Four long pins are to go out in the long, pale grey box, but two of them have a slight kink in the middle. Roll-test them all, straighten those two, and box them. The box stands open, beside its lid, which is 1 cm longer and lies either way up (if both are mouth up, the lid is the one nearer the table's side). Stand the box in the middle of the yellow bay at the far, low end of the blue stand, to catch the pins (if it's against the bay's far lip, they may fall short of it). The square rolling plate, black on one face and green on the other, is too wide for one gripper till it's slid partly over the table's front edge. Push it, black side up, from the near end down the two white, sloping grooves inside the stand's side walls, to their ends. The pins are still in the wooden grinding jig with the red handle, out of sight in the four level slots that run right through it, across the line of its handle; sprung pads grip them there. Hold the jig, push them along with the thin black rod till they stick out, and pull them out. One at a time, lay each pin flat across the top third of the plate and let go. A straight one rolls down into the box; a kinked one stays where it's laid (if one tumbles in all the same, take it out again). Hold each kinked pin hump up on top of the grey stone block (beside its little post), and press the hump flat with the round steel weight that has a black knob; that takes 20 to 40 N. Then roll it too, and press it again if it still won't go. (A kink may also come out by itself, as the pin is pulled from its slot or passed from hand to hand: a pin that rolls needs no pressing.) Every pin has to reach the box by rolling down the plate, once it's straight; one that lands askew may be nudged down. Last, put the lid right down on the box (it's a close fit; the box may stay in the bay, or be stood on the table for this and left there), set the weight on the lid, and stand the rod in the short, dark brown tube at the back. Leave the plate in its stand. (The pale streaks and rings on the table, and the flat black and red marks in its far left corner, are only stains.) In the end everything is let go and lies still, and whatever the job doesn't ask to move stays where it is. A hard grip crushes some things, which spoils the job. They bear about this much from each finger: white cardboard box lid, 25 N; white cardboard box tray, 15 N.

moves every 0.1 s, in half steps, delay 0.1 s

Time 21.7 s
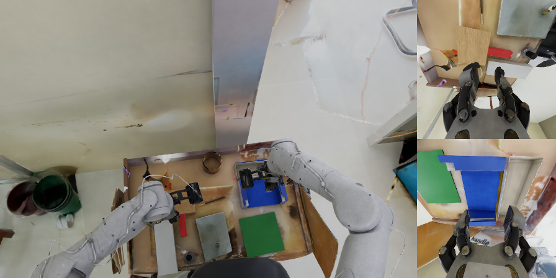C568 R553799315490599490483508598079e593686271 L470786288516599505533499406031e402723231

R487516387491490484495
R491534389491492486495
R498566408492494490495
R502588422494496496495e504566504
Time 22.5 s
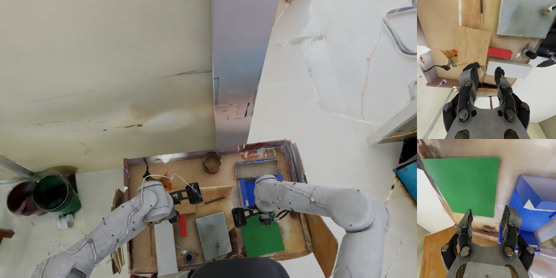C568 R552814286504598483479518596066e592690271 L470786288516599505533499406031e402723231

R498500500500500500495
R500500500500500500495
R500500502500500500495
R498500502500500500495
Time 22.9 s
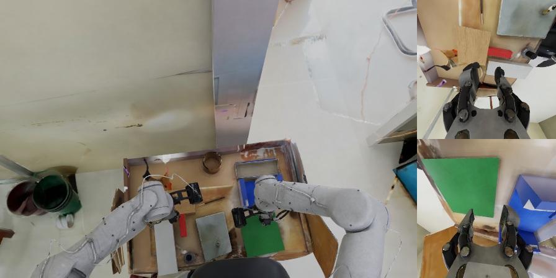C568 R552814286504598483480518596060e592690271 L470786288516599505533499406031e402723231

R498500502500500500495
R498500500500500500495
R500500500500500502495
R500500500500498502495
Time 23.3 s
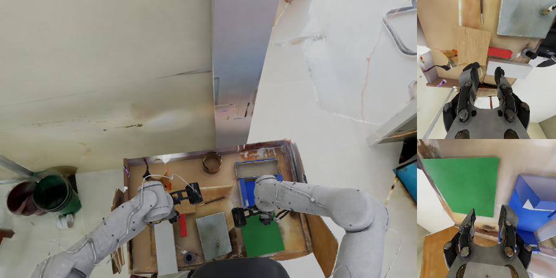C568 R552814286504598483480518596053e592690271 L470786288516599505533499406031e402723231

R500500500500500500495
R498500500500500500495
R498500500500500500495
hold
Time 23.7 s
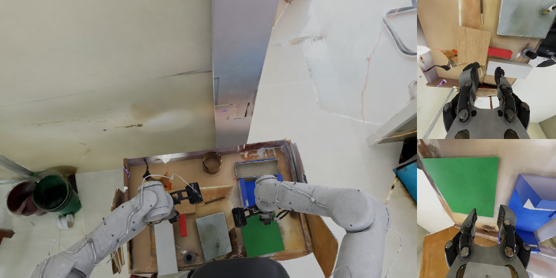C568 R552814286504598483479518596047e592690271 L470786288516599505533499406031e402723231

hold
hold
hold
R496502500
R492502500
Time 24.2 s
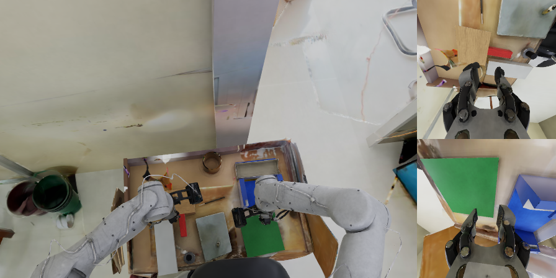C568 R552814286504598483479518596045e592690271 L470786288516599505533499406031e402723231

R492510500
R494516500
R498528498500498500500
R500534498
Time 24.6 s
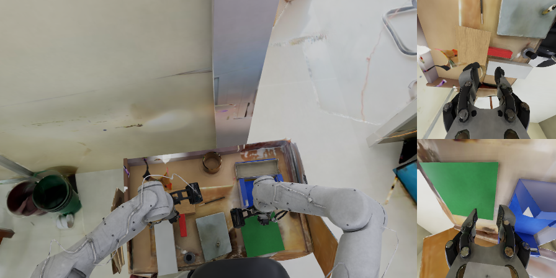C568 R551816286504598483479518596045e590692271 L470786288516599505533499406031e402723231

R500522496
R500508498
R505502482
R510502464
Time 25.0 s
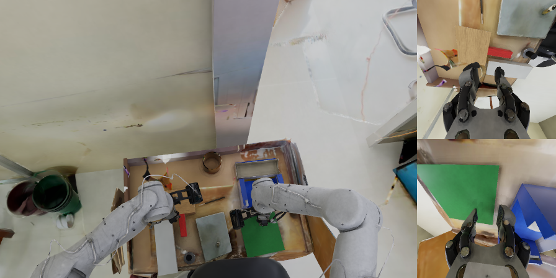C568 R550819285504598483478517596045e590694272 L470786288516599505533499406031e402723231

R514500453
R514500457
R514500457e531504489
R514500455e533506489
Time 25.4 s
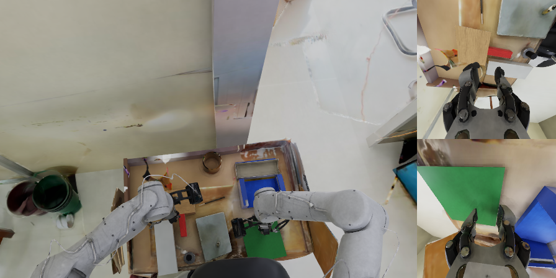C568 R552820276504599483478517596045e593694271 L470786288516599505533499406031e402723231

R510500452
R508500450
R509474472504514508500
R504448492509526514500
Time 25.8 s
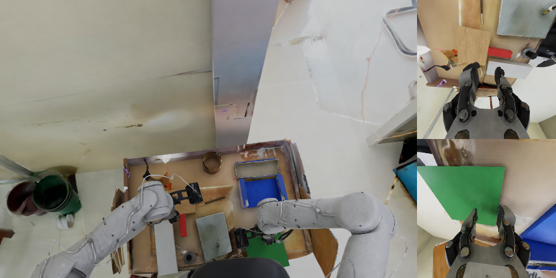C568 R554819268503599483480517597045e600694268 L470786288516599505533499406031e402723231

R502450498521550527500
R502466490526570537500e637510402
R509474478524576541500e638532378
R503474476526576543500
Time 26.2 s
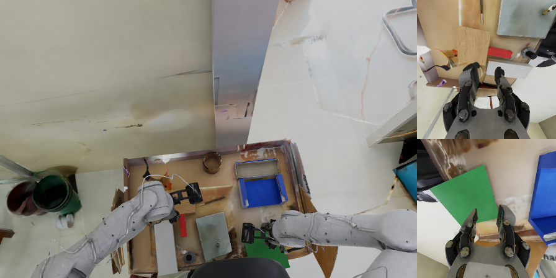C568 R554810268479598504518499598045e620692254 L470786288516599505533499406031e402723231

R503474474526576543500
R505476470522576543500
R508482464518576543500
R508488458514578543500
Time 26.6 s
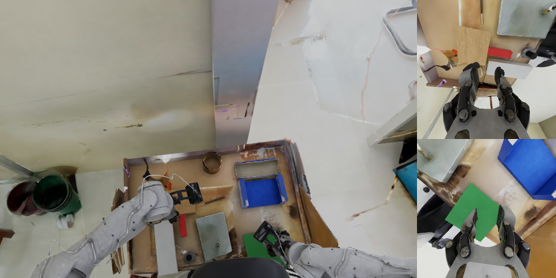C568 R555804266462583542569495572045e637700231 L470786288516599505533499406031e402723231

R506496448508576544495
R505502438504574546495
R507508430498578550495e487578481
R507512424496584554495e479592477
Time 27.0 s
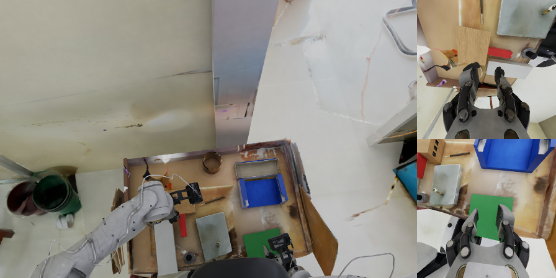C568 R556801259466566567594519529040e637710224 L470786288516599505533499406031e402723231

R510514420493588556495e471600471
R510514418493586556495e464602462
R506518420496576554495
R503518428498570554495
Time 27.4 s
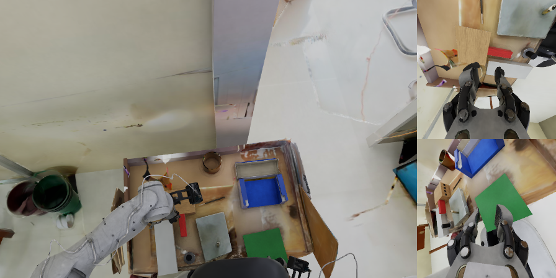C568 R558802247486557581578556474034e632727217 L470786288516599505533499406031e402723231

R503530440513558559495e478556361
R513544445527554565495e465550346
R516564447539540562500
R514570457548530556500
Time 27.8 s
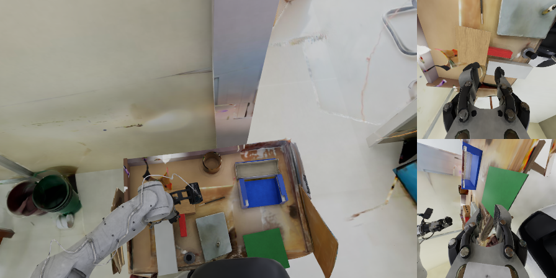C568 R557807238496539592528589464027e624740196 L470786288516599505533499406031e402723231

R511566476531518531500
R511560488510510508500
R506528502506504502500e471510471
R502508504e489498477
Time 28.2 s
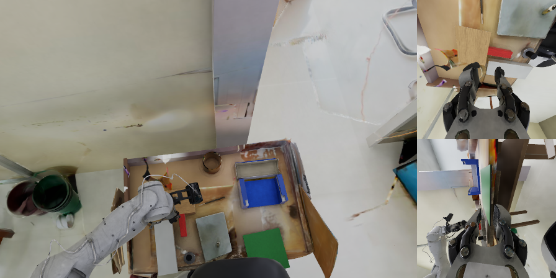C568 R558819234501520598504598480027e612748181 L470786288516599505533499406031e402723231

R504502496
R502502498
hold
hold
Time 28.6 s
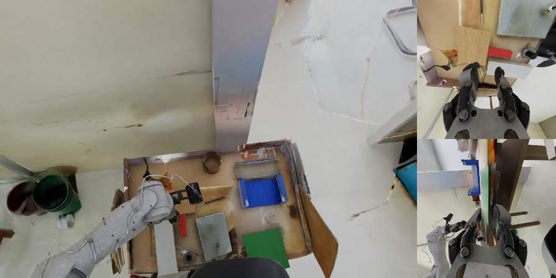C568 R559819234501520598504598480027e610748179 L470786288516599505533499406031e402723231

hold
R503502522498500500500
R506506544496502498500
R506502548e500496494
R504500538e495496480
R507502512500502500473
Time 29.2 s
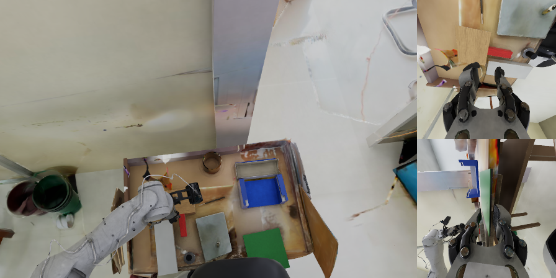C568 R559820241501521598505598479027e611748179 L470786288516599505533499406031e402723231

R504500502500500500473
R500500498500500500485
R500502498500500498492
R500502498500500498492
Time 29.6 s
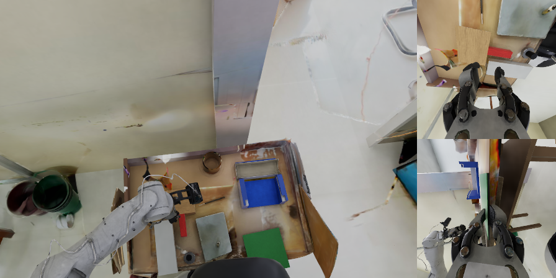C568 R559820242502521598504598479008e611748178 L470786288516599505533499406031e402723231

R500502498498500500493
R500458504498498494493
R500414508498496490493
R501394514501490472494e549442472
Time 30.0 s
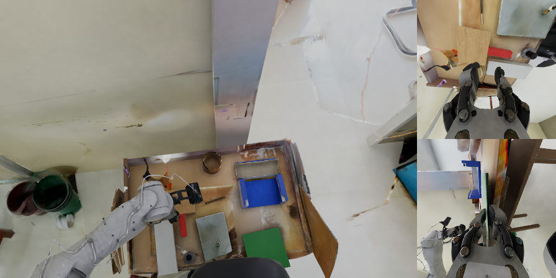C568 R559815243502521598508597479005e613745177 L470786288516599505533499406031e402723231

R503396518502484454500e545438468
R511412521503480434500
R509424522506474422500
R505438522508472418496
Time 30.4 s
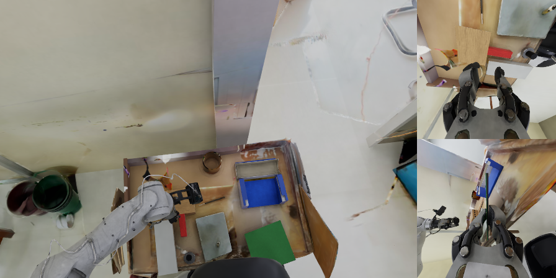C568 R560796247497520598549586484004e623734175 L470786288516599505533499406031e402723231

R505448522508474416496e530460505
R503464518510474418496e522470503
R505476512512474418496
R503486512514474417496
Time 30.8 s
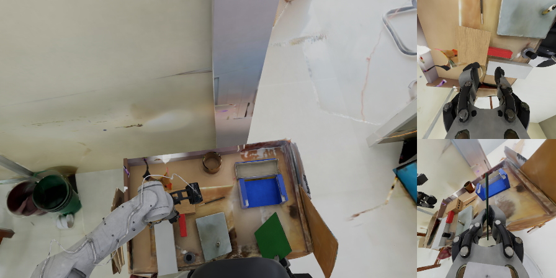C568 R560787251489519598592539503004e629728178 L470786288516599505533499406031e402723231

R501486516516474419496
R499492518518474419496
R499496520520474419496e492484454
R507504518520476413496
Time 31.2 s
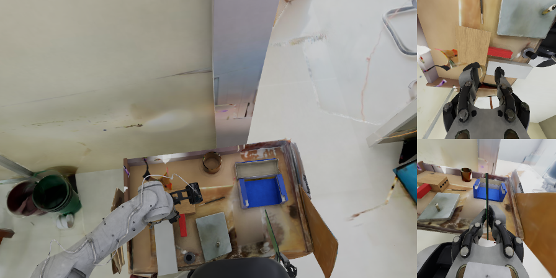C568 R559785254480516597595481523004e632725182 L470786288516599505533499406031e402723231

R513508519524476401496e486486449
R515512527531474391496e484496457
R516514535537474384496e476504455
R516518545542472376496e468514453
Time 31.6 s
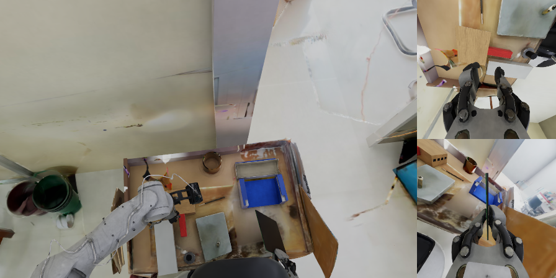C568 R557786256472515595572438531004e630724175 L470786288516599505533499406031e402723231

R518522551546472372496e464522458
R519536567543478386496e461542478
R516550579538484404496e462558500
R513530559522494449496e476542509
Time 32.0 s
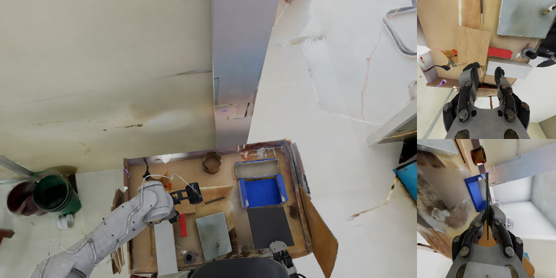C568 R557793264465515592511403520004e625728170 L470786288516599505533499406031e402723231

R505504526506500490496
R498496504
R496498502
R496498502
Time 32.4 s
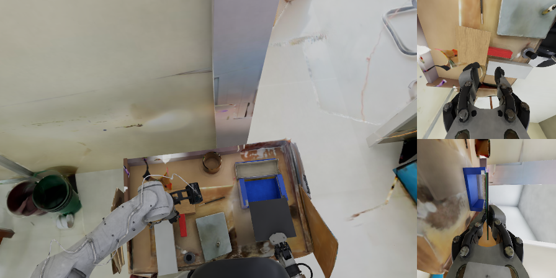C568 R559795270466514593498401514004e622733171 L470786288516599505533499406031e402723231

R498496502
R498498500
R496498500
R496498500
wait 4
R494500500504500500496
R488504501506500502496
R494514502
R500520502502500498496
R502518502
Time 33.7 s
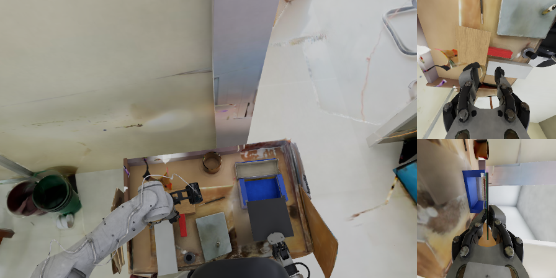C568 R557796270465511593499401511004e620735171 L470786288516599505533499406031e402723231

R500514500
R500510500
R500508500e504504510
R500506506e505504514
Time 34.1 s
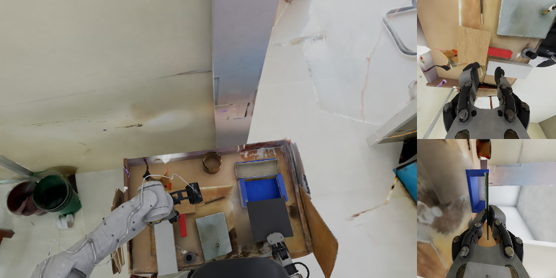C568 R557799270466511593498401511004e619737171 L470786288516599505533499406031e402723231

R500504510
R499502516
R499502518
R497502526
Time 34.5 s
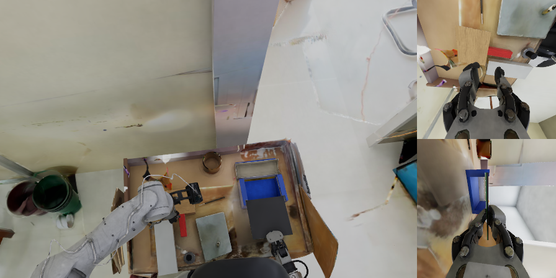C568 R557800272466511593498401511004e619738173 L470786288516599505533499406031e402723231

R495504532500500502496
R497502522
R500500506
hold
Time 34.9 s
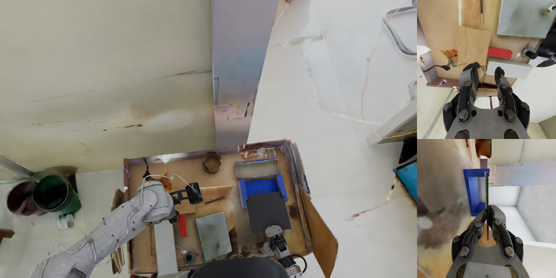C568 R557800277465511593498401511004e618740176 L470786288516599505533499406031e402723231

hold
R497502524
R494506546
R491504560
R491504560
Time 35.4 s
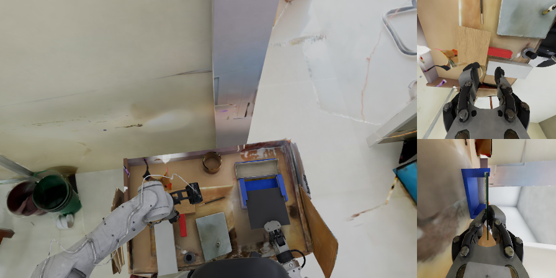C568 R556801282465511593499401512004e617743178 L470786288516599505533499406031e402723231

R494502550
R496502538
R497502528e501508526
R497502522e503506524
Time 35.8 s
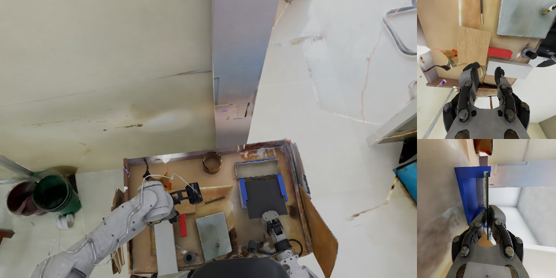C568 R555802291465511593499401511004e615746183 L470786288516599505533499406031e402723231

R499500512500500500520
R500500504500500500520
R500500502500500500515
hold
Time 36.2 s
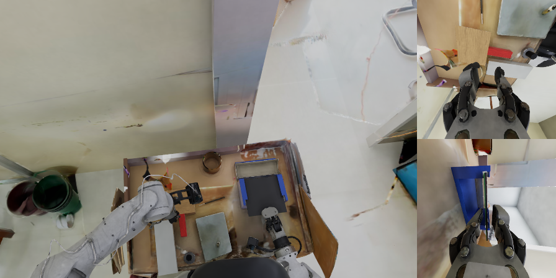C568 R554802293466511593499401511021e615747185 L470786288516599505533499406031e402723231

hold
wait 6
R514496465
R527490429
R521488437490500500500 Le490474510
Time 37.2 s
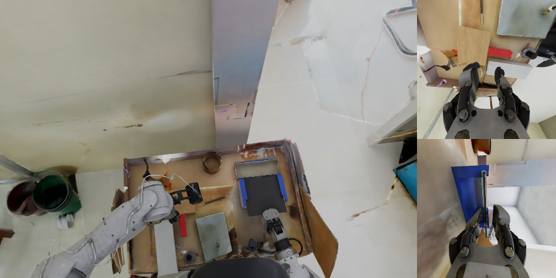C568 R556801289466510593499401511022e617745184 L470786288516599505533499406031e402723232

R510486466484502499500 Le487466513
R496452490466504500500 L494498504
R488434493444506499500
R470420509436500503518 L531518519500500504495e528490539
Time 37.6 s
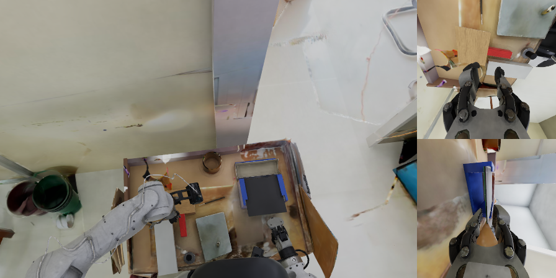C568 R558798283469532589499406533022e625736182 L470786288516599505533499405031e402719234

R463434520428494505518 L564536539498500510495e567494569
R462444540432488505536e502524582 L580542546497502512495
R461452556434484507527e471562609 L578544548497500512495
R463460568434482509540 L568558539495500512495
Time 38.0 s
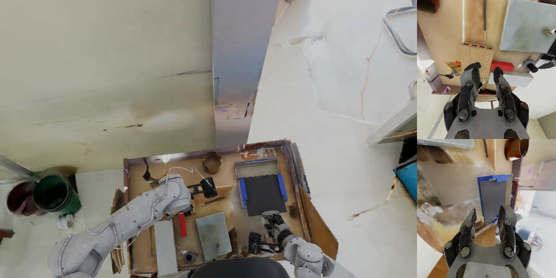C568 R551791283464575556497439579056e630732195 L483793295510599503533500405025e415720245

R461466572430482509530e444544684 L561570533496500510495e596502544
R453468574423478511540e444498716 L543586520498500506495e577506525
R453470574413474510531e453428746 L523594513
R467470563440482505519e466426685 L508562500
